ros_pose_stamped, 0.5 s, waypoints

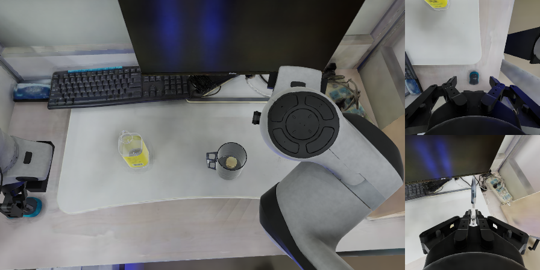R 402 -209 270, 42 -29 -86, -36 -92 13, 12. L 346 361 186, 0 17 -99, -100 7 1, 85. Camera 149 2 803, 41 -5 -91, -11 -99 1
right_pose: {position: {x: 0.4023, y: -0.2091, z: 0.2704}, orientation: {x: 0.951, y: -0.162, z: 0.240, w: 0.110}}
right_gripper: {position: 0.0116}
left_pose: {position: {x: 0.3458, y: 0.3608, z: 0.1862}, orientation: {x: -0.680, y: 0.729, z: 0.062, w: 0.055}}
left_gripper: {position: 0.0850}

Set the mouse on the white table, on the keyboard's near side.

right_pose: {position: {x: 0.3957, y: -0.1136, z: 0.2925}, orientation: {x: 0.834, y: -0.298, z: 0.436, w: 0.158}}
right_gripper: {position: 0.0001}
left_pose: {position: {x: 0.3449, y: 0.4450, z: 0.0975}, orientation: {x: -0.658, y: 0.733, z: 0.127, w: 0.117}}
